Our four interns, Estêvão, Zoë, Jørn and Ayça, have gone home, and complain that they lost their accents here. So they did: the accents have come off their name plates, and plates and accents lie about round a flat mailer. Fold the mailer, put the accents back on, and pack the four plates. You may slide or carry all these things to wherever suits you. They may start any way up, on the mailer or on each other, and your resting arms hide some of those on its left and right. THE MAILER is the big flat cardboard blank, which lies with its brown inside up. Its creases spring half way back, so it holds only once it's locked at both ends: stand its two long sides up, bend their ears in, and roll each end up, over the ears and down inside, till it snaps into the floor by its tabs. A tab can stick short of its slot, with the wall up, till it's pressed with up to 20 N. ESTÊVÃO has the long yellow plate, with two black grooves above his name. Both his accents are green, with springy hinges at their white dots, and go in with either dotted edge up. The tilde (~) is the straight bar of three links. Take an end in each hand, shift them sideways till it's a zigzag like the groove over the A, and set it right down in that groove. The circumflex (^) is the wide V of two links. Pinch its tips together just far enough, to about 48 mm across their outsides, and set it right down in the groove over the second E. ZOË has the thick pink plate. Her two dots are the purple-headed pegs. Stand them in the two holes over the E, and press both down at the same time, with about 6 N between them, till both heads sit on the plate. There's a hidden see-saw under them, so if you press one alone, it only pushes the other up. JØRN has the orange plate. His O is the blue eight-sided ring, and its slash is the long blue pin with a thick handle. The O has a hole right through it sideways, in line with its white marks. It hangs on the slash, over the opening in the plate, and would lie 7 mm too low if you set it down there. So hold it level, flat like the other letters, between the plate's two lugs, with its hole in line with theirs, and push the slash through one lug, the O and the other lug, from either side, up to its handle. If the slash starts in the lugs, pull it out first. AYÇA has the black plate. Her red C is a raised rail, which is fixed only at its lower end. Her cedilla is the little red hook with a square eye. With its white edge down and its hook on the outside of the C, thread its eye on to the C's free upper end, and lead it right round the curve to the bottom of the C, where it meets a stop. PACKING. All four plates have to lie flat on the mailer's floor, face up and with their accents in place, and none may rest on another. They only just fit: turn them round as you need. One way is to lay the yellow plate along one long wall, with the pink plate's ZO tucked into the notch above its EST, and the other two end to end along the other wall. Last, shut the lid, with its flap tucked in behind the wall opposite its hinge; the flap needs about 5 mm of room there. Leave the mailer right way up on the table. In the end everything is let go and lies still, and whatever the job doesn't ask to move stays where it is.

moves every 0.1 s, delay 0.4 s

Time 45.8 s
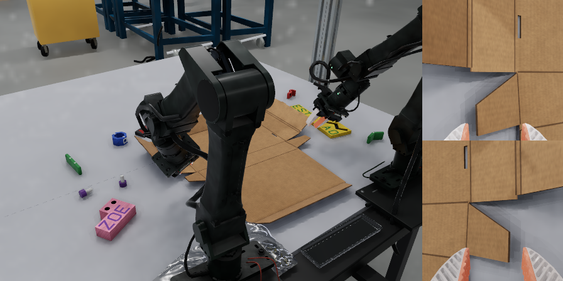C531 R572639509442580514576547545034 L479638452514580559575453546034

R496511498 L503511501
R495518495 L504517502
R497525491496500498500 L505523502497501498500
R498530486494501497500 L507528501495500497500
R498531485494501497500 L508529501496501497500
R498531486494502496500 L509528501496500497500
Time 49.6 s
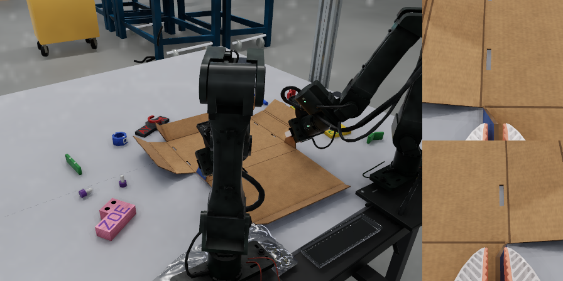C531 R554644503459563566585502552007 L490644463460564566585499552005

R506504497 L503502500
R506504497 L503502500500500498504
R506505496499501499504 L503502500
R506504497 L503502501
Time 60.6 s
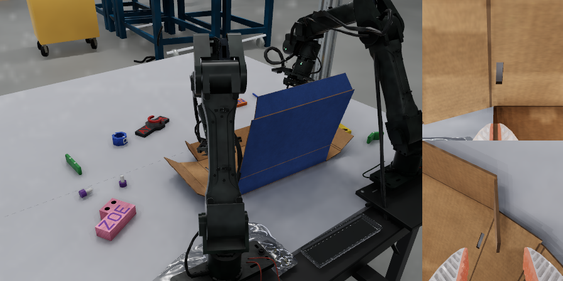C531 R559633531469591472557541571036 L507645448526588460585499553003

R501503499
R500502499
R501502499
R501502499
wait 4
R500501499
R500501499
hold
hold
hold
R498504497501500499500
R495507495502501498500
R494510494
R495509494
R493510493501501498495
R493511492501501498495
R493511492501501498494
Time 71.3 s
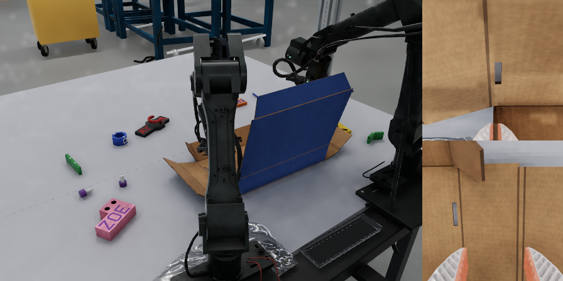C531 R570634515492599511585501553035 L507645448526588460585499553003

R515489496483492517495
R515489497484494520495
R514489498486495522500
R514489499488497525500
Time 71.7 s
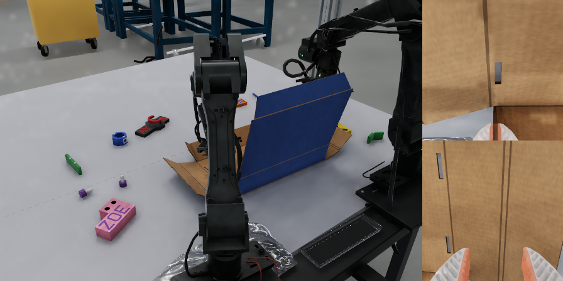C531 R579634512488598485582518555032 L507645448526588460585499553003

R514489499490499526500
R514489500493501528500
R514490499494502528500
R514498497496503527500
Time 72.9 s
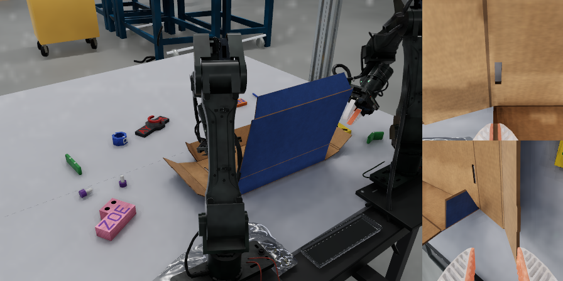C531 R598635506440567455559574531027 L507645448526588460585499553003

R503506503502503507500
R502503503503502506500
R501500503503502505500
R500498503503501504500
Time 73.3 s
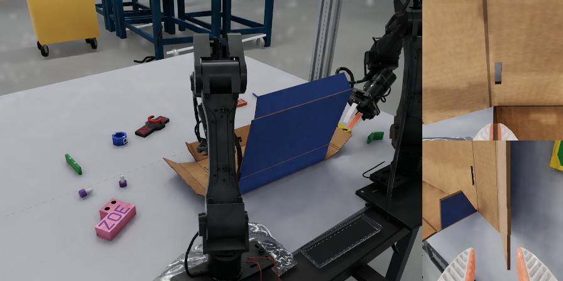C531 R599638505436563456555578530027 L507645448526588460585499553003

R500498503503502503500
R500498503503502503500
R500497503502502503500
R500497504502502503500
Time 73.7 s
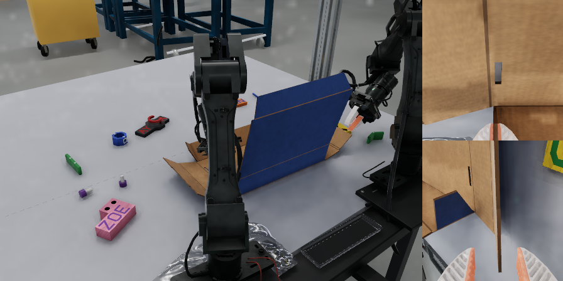C531 R599640505434561456554579530027 L507645448526588460585499553003

R500497504503502503500
R501497504503502503500
R501497504503501503500
R501497504503501503500
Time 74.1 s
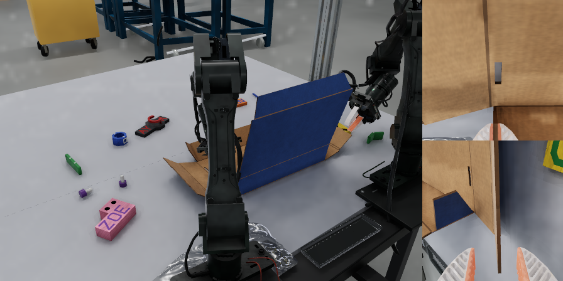C531 R599640505434561457553579530027 L507645448526588460585499553003

R500497504503501503500
R500497504502502503500
R501497504502502502500
R498498503502501502500
R496500502503501502500
R491503501503501501500
R487505499
R483505498502500501495
R482505497501501501495
R482505496501502501495
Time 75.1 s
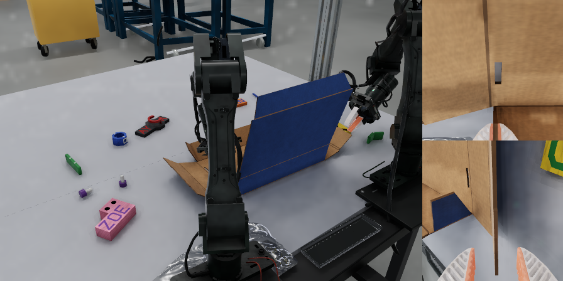C531 R599641505434562458553579531027 L507645448526588460585499553003

R482505495
R483504495
R484503495500502502500
R486501497500502502500
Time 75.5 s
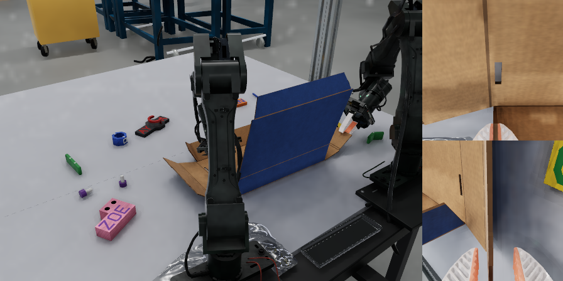C531 R595645504435563458553578534022 L507645448526588460585499553003

R487501498501502502500
R490499499501503502500
R492497500500502502500
R494495502501502503495
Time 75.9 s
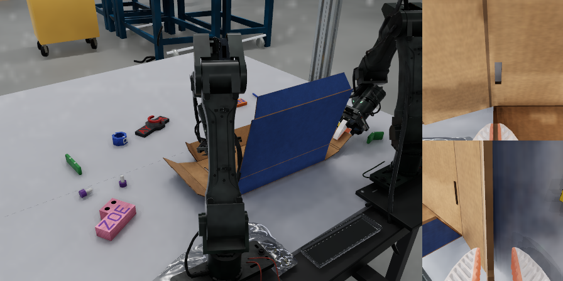C531 R590649501436563457554577533020 L507645448526588460585499553003

R495495503502502503495
R496495504502502503491
R496494503502501502492
R497494504502501502494
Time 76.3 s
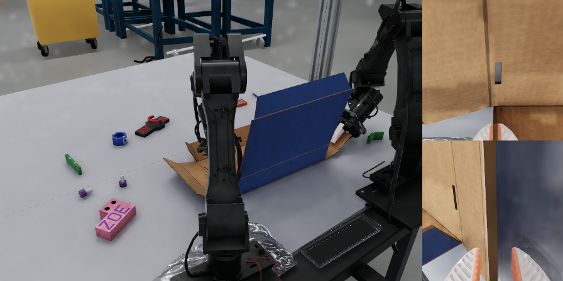C531 R588651500435563457555577532018 L507645448526588460585499553003

R497494504502501502495
R497494504502501502500
R498495504502501502500
R498495504
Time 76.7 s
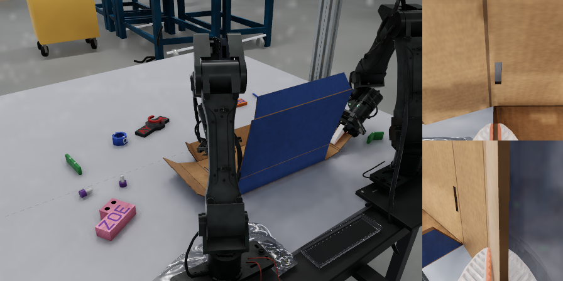C531 R588651499435563457554578532006 L507645448526588460585499553003

R498495504
R498495504501502501505
R498494504
R498495504
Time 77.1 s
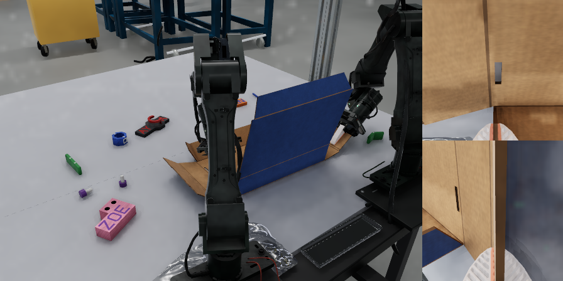C531 R588651499435563457553578533003 L507645448526588460585499553003

R498495504
R497493504502502499500
R497492503503502497500
R496489502506502492500
R495487501509503489500
R494485499510503486500
R493485497510503484500
R492486497510503484500
R492487497509503483500
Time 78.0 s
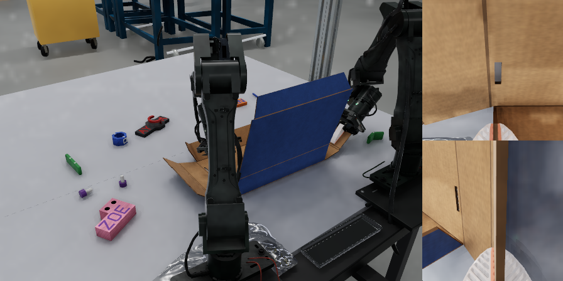C531 R587649499440570461559571537003 L507645448526588460585499553003

R493488496509504483500
R493489496510504483500
R493490496511504483500
R493491496511503483500
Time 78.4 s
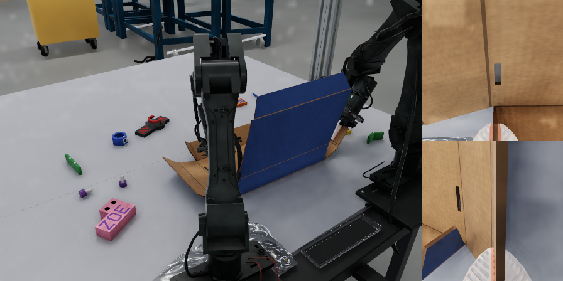C531 R586645499453583470569556545003 L506645448526588460585499553003

R493491496511503483500
R492491496511503482500
R490491496511503483500
R489491496512503483500
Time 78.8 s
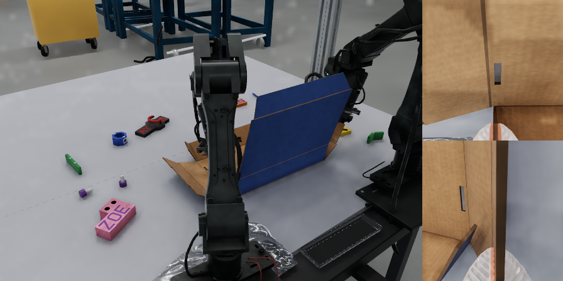C531 R583641497470593481579536550003 L506645448525588460585500553003

R488491495512503484500
R488492495511503484500
R488493496511503484500
R487493497512502484500
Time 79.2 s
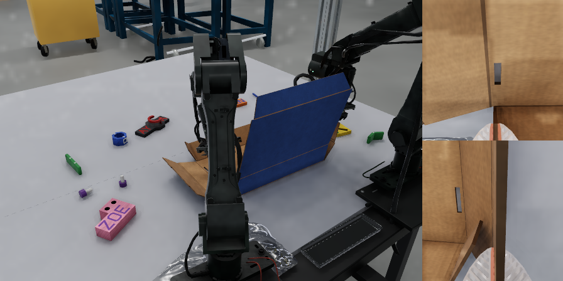C531 R581639495490599494584512553003 L506645448525588460585500553003

R487494497512502484500
R487495498512502485500
R490496500509501490500
R491496500509501491500
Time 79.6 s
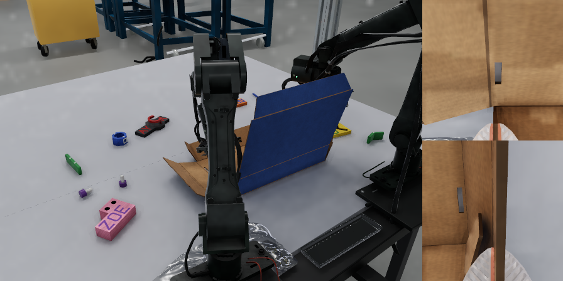C531 R577637492512599507584486552003 L506645448525588460585500552003

R490496499509501490500
R490496500508501491500
R490497500509501490500
R490497500510500488500
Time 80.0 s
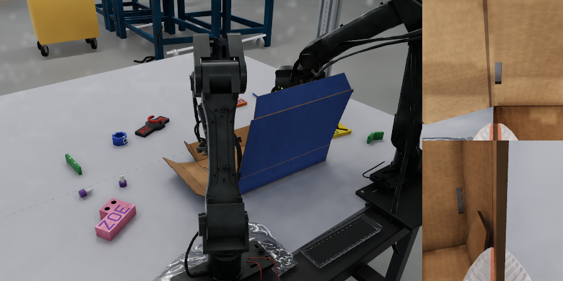C531 R575637491527595516581469550003 L506645448525588460585500552003

R490497500511500486500
R491497501511500487500
R493497502509500491500
R493498502507500494500
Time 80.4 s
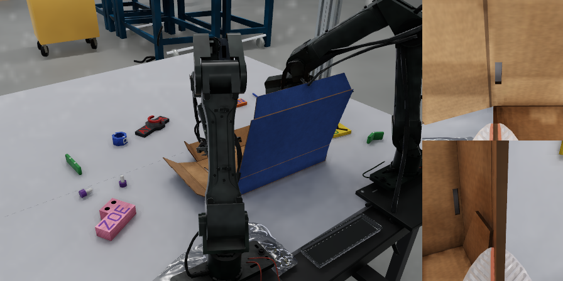C531 R574637490539589523576454547003 L506645448525588460585500552003

R493497502505500498500
R493497501503500500500
R494497501
R493497501
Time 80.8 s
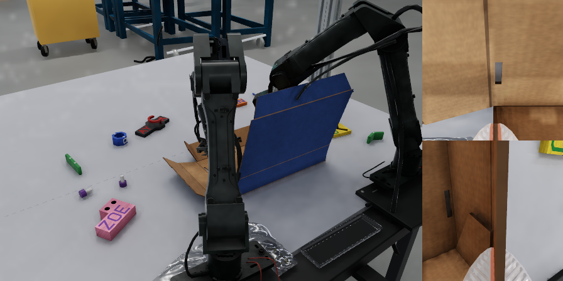C531 R573637489553578532567438541003 L506645448525588460585500553003

R493497502
R493498502
R493497502
R494497501
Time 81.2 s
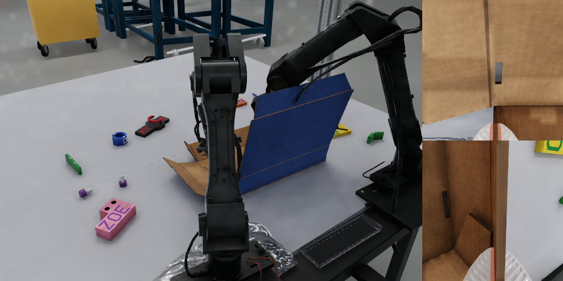C531 R573637489555577532566436540003 L506645448525588460585500553003

R493497502
R493497502
R493497501
R493497502
R493497502
R493497502 L501500500
R493497502 L502499500501501501500
R493497502 L502499499503501502500
R494498501 L501498497505500504500
R494498501 L502497496507500505500
R495499500 L502497496508501506500
R495500500 L503497496508502506500
R497500500 L503497496508502507500
R498501499 L502497496506502506500
R499502498 L502498496504503505500
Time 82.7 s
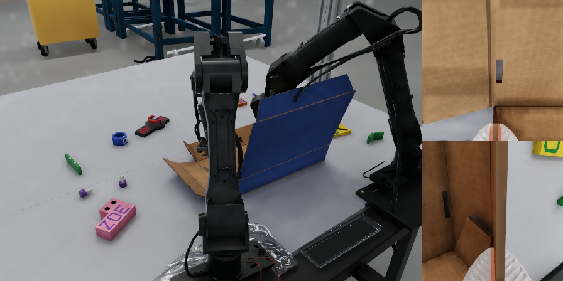C531 R572636490554576534565436540003 L507644447524591465584499554003

R499502498 L502498497503503503518
R499502498 L501498497502503503518
R499502499 L500497497501503502511
R500501500 L498495498501502502500
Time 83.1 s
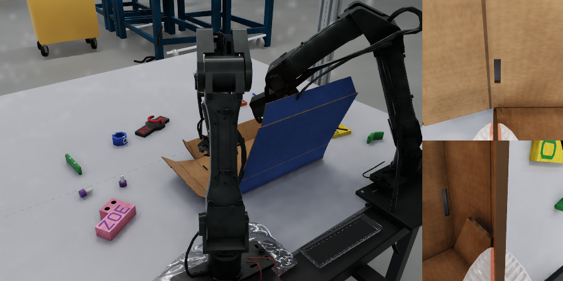C531 R571636490554576536565435539003 L507644447520593471584499555003

L498495498502502502500
L498496498502502502500
L498495498502503502500
L498495498502503502500
